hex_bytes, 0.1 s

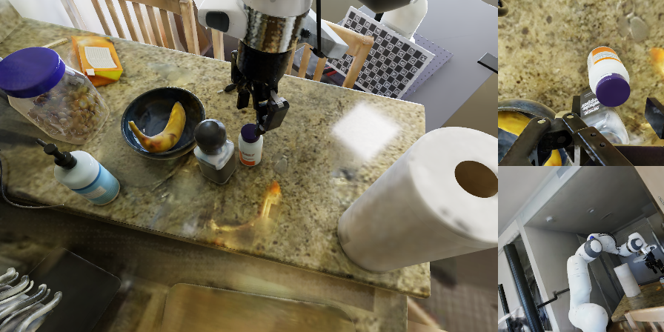R 3 406 305, -12 99 -8, 47 -1 -88, 66. Camera 545, 0 89 45, 100 0 0

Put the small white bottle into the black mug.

800800800805804807406
